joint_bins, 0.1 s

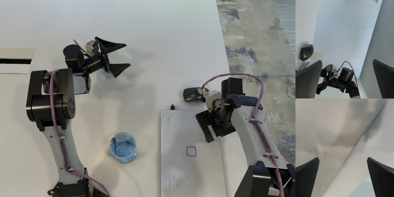R joints 21 122 96 -55 -3 -29, 391 -87 48, 13 11 -98, 76 -65 3, 83. L joints 33 124 63 56 62 -102, 479 343 153, 88 -48 -4, 17 22 96, 86. Camera 41 16 807, 42 22 -88, 46 -89 0

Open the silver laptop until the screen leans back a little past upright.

125 126 123 129 128 138 245 128 128 128 128 128 128 255
